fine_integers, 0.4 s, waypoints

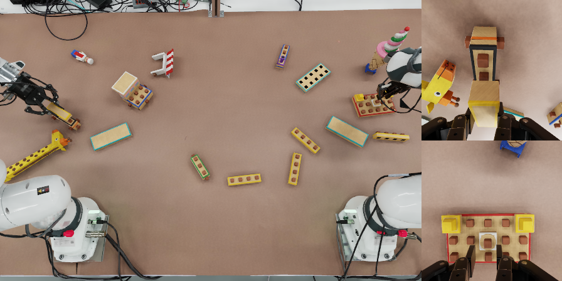R 458 -666 79, 2 1 -100, 14 -99 -1, 31. L 395 643 92, -30 -55 -78, 87 -48 1, 32. Camera -89 23 1038, 35 1 -94, 0 -100 -1
45798,-66551,7948,-31217,-2179,-281,3116,39515,64300,9215,23046,13548,-8139,3180

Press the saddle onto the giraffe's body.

45785,-66545,7938,-31220,-2176,-291,3034,39255,64420,9098,23108,13582,-8185,28
